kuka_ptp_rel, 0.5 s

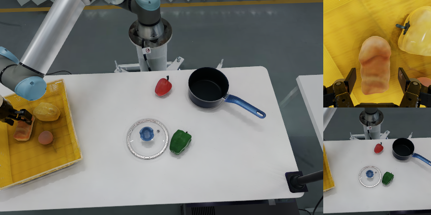R joints 86 -132 -68 -70 90 149, 743 -181 69, 0 0 -100, -47 89 0, 71. Camera 781 494 895, -39 -22 -90, -46 89 -1

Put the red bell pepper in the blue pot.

PTP_REL {A1 7.37, A2 15.60, A3 -20.34, A4 4.74, A5 -0.19, A6 10.77}
GRIP(81.1)
